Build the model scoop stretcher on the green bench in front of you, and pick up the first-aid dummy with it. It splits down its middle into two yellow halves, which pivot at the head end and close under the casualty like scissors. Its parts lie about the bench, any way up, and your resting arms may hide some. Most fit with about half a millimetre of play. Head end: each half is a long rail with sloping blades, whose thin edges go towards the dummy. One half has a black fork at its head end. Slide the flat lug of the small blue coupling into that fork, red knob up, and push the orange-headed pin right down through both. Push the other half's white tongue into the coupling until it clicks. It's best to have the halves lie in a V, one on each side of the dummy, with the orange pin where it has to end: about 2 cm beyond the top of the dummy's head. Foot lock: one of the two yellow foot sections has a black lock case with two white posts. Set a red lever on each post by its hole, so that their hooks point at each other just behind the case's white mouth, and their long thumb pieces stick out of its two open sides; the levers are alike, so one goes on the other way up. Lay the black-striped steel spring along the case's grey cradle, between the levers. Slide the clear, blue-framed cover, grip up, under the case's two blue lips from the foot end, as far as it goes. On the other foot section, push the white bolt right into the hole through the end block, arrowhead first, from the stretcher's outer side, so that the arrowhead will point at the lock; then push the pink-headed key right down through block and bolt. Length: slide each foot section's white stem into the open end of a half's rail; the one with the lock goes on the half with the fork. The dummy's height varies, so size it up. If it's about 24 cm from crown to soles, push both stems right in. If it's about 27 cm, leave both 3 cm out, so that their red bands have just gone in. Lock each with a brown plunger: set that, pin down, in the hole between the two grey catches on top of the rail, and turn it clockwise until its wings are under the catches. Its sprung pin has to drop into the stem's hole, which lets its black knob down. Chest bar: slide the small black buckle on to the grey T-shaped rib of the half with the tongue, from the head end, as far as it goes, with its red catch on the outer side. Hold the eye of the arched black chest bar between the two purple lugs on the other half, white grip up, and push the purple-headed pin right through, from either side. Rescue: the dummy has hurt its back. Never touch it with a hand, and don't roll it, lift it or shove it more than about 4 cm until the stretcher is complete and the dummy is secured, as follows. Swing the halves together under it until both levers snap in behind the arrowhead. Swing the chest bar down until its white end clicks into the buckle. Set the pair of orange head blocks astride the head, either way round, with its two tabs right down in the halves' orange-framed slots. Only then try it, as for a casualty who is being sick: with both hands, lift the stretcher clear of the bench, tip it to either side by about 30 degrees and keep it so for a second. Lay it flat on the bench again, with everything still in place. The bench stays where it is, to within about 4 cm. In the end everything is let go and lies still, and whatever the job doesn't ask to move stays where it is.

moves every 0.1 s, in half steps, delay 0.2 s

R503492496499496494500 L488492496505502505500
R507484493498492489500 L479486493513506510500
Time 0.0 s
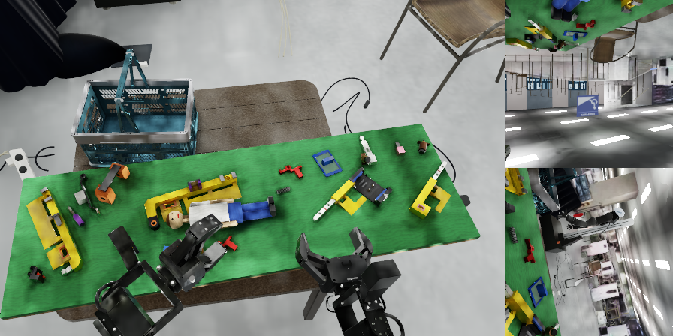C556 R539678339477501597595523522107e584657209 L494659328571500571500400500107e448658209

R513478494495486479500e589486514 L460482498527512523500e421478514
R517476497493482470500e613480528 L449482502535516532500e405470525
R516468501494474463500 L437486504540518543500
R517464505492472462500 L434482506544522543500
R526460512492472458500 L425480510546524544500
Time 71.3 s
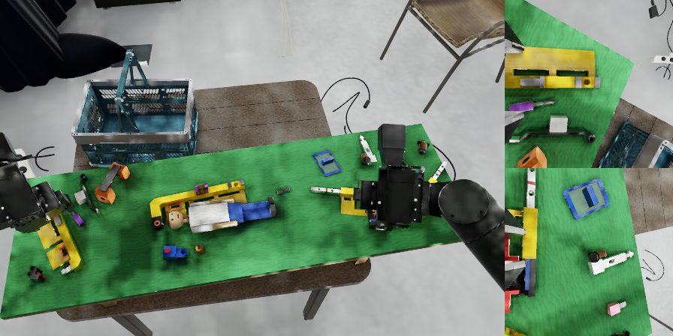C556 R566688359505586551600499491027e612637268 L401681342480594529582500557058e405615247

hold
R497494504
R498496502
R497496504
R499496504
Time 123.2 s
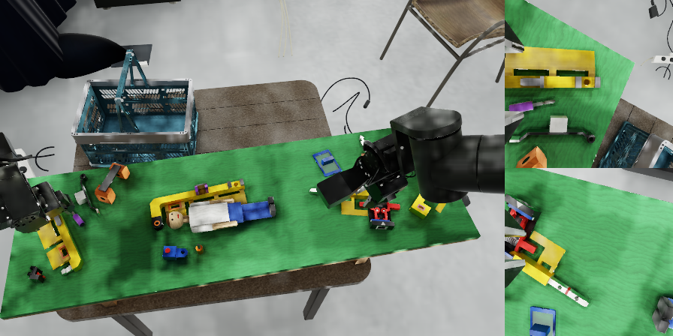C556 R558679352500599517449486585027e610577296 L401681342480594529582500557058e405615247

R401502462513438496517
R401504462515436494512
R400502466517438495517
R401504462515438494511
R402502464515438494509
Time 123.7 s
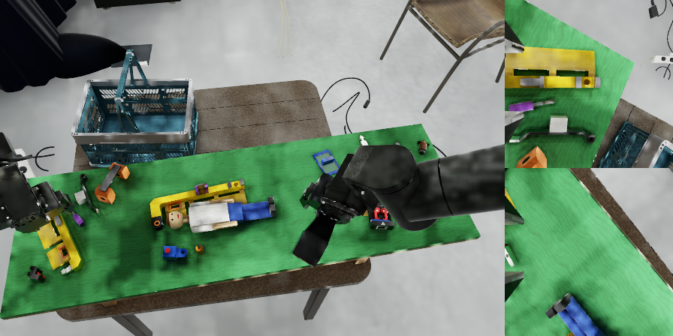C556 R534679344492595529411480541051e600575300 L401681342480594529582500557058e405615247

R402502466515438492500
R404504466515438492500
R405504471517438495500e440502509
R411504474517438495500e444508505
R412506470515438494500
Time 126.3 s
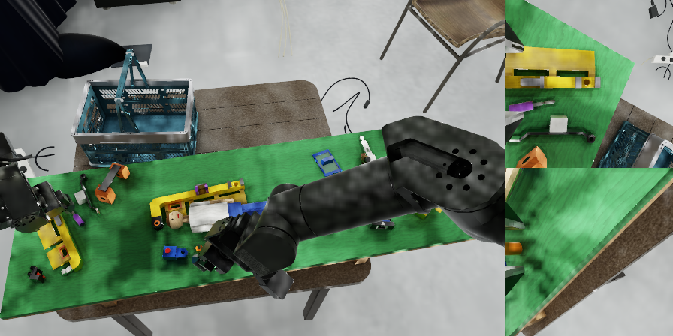C556 R477695328457587525450500414032e563590304 L401681342480594529582500557058e405615247

R500500500500500500487e506508501
R500500500500500500486
R500500500500500500487
hold
hold
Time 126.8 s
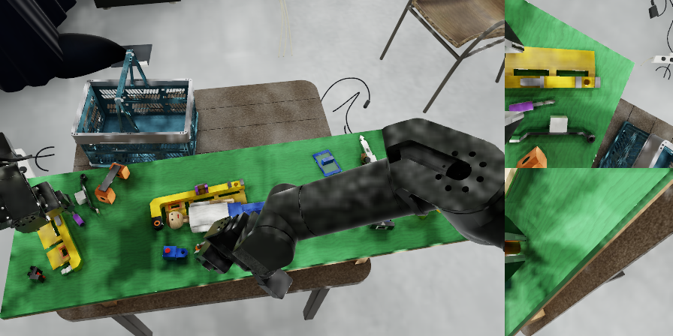C556 R477695328457587525450500413014e564591304 L401681342480594529582500557058e405615247

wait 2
R504488501497506504490
R506476501495512505490
R512474504486526512490
R514474504481536517490e562528502
R526484504475544518490e573542498
R527490496467550519490
R530490501465552517490
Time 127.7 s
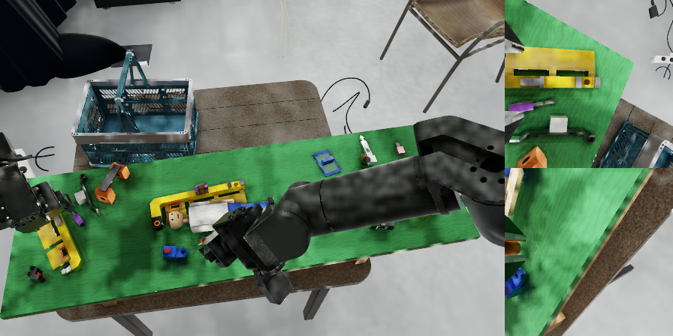C556 R480690329454585525433486427014e573593304 L401681342480594529582500557058e405615247

R532492503463550514490
R534494503462548512490
R536496504460548510490
R536496504458546508490
R538496504456544507490
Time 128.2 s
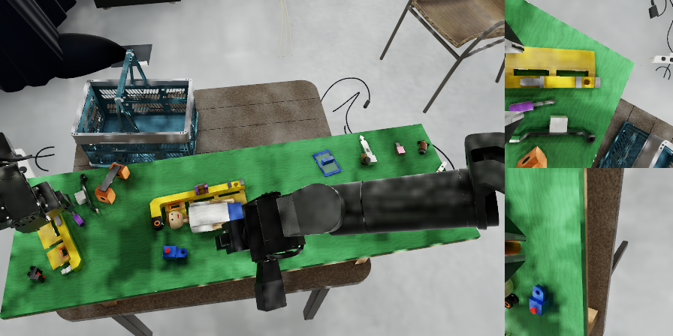C556 R488687330454587518413459473014e587600302 L401681342480594529582500557058e405615247

R537498508454542507490
R539500510454542507490
R539500508452540507490e529528484
R541500509450538506490e525528484
R537500508448536508490
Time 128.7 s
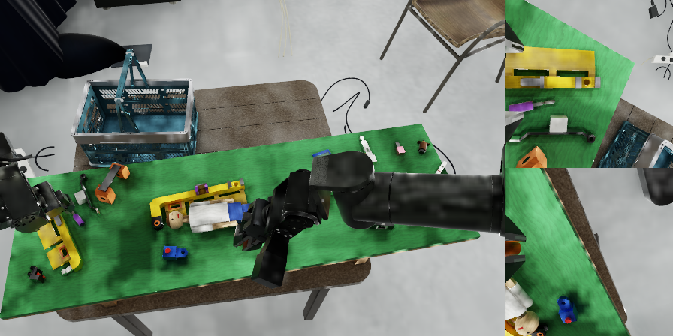C556 R497687330452588499415454526014e595604299 L401681342480594529582500557058e405615247

R537500508450534508490
R537504508450534510490
R537506508447532512490
R535508508447532516490
R533508507447532518490
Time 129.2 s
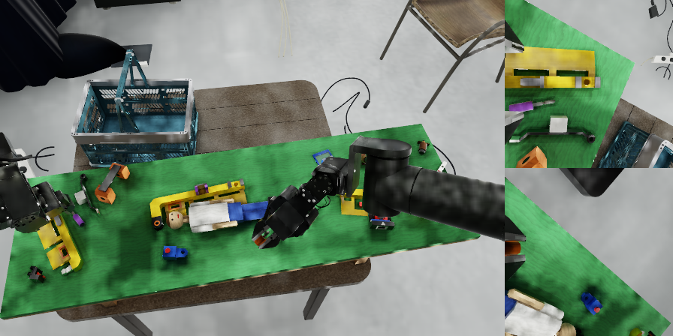C556 R506686331442577475433471568014e599611295 L401681342480594529582500557058e405615247

R530512505453528517490
R521516505459524516490
R512518502471516514490
R508522501482510509490
R502514500491506505490
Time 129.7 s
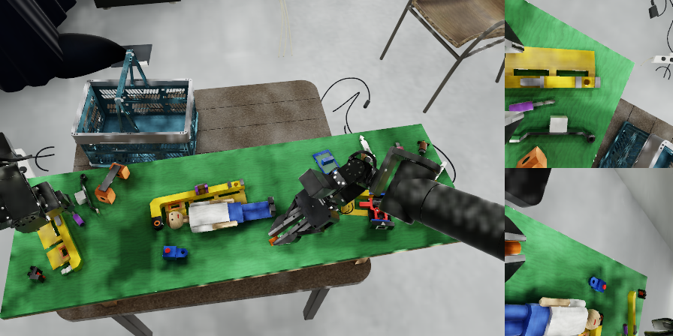C556 R514688333424554463454497589014e599620291 L401681342480594529582500557058e405615247

R498506500
hold
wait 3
R498504502
R498512502
R498514500
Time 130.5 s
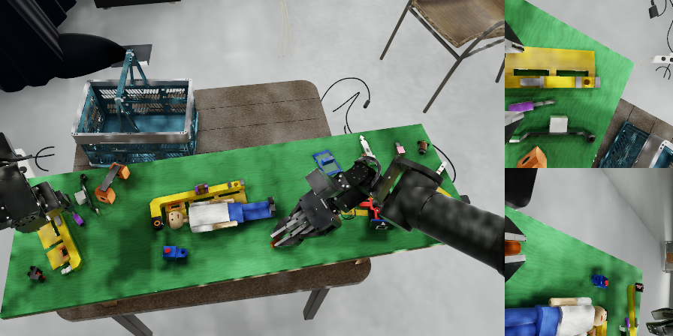C556 R514690333421549463458501591014e597623290 L401681342480594529582500557058e405615247

R500514498498498498490
R500512500
R500508500
R502504500
hold
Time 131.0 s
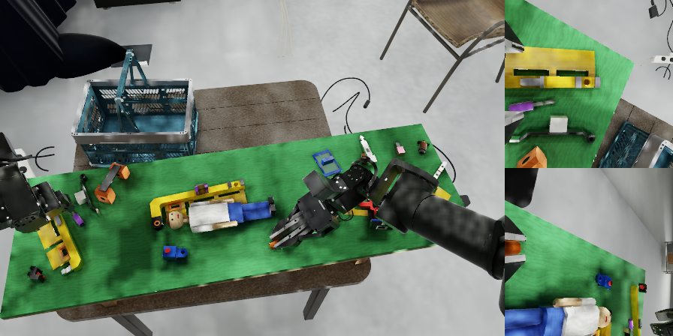C556 R514693333422549462457502591014e594625290 L401681342480594529582500557058e405615247

hold
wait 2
R500502498500500500524
R500502498500500500524
R500500498500500500521
R500500500500500500506
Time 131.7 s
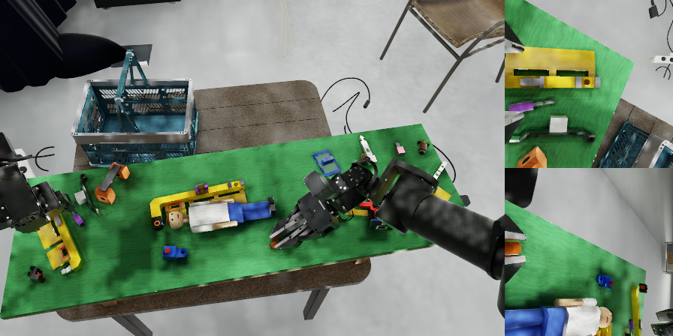C556 R514693333422550462457502590024e594625290 L401681342480594529582500557058e405615247

hold
hold
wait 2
R506492503
R513486506
R522476514
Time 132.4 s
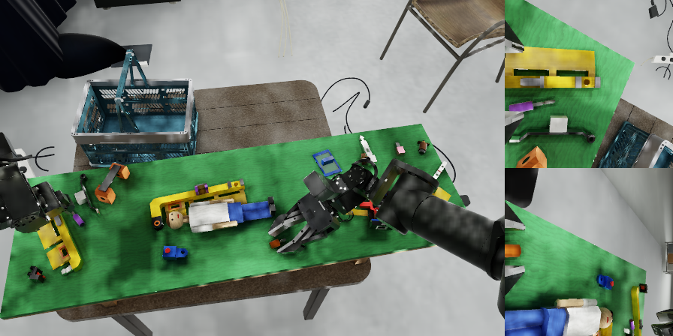C556 R514693333422550462457502590037e594625290 L401681342480594529582500557058e405615247

R524468516
R524462516
R520458513
R511472510
R503488505
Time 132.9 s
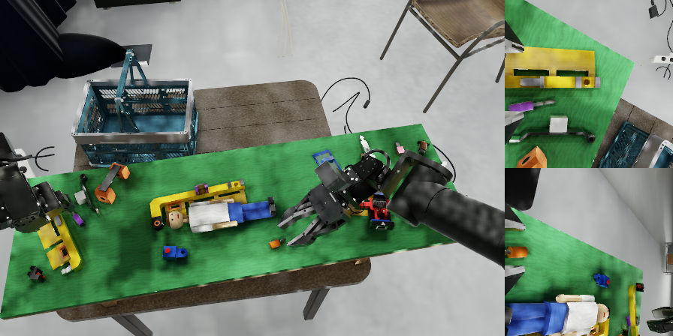C556 R519687335422550462457502590037e598622290 L401681342480594529582500557058e405615247

hold
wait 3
R502488500508494503500
R502478500514488504500
R497478495527478506505
R492482489537470508505
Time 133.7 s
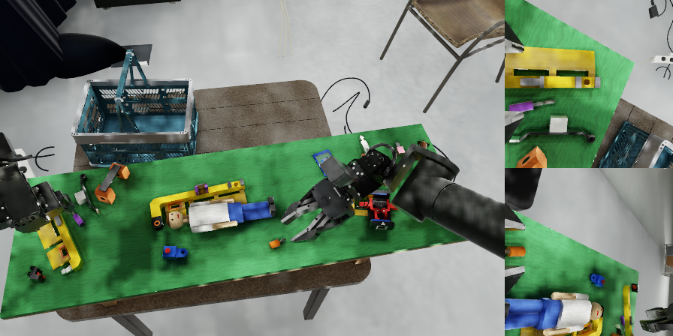C556 R521684336422550461455499589037e600620291 L401681342480594529582500557058e405615247

R485486481543466509507
R479486478547462512500
R474488474549460512506
R470492473549460510500
R466490472547458512507
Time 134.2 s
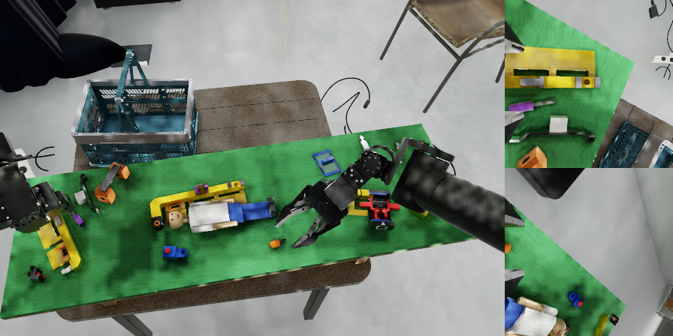C556 R518680331430559459433465565045e599618292 L401681342480594529582500557058e405615247

R460488473547458512505
R456490481549460512507
R454488483548460514500
R446488483546460513506e474500508
R443488487547460512500e473502506
